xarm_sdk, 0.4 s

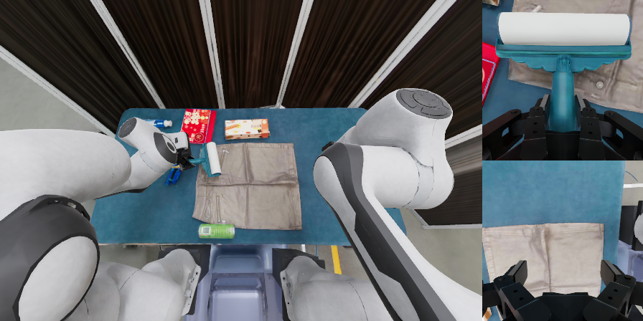R 322 -245 304, -3 1 -100, -100 0 3, 85. L 431 240 93, 7 -28 -96, -96 -28 1, 29. Camera 151 -4 837, 37 3 -93, 5 -100 -1
right.set_servo_cartesian([322.1, -245.0, 304.3, 178.2, 0.8, -89.8])
right.set_gripper_position(849)
left.set_servo_cartesian([431.0, 239.6, 93.3, 179.4, -16.9, -73.8])
left.set_gripper_position(293)

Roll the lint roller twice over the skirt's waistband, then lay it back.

left.set_servo_cartesian([416.8, 180.7, 99.1, 181.4, -12.8, -77.7])
left.set_gripper_position(3)
